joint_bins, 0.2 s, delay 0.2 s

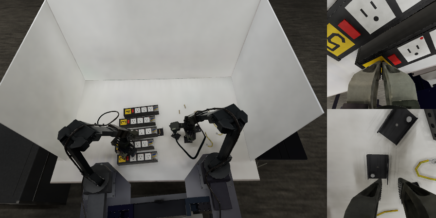R joints 20 9 53 -3 28 -63, 229 -205 61, -1 0 -100, 100 -5 -1, 21. L joints -36 11 55 0 44 -2, 131 191 58, -29 21 -94, -59 -81 0, 0. Camera -155 -35 1071, 49 -3 -87, -10 -99 -2

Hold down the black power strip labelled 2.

128 128 128 128 128 128 82 128 128 128 128 128 128 0
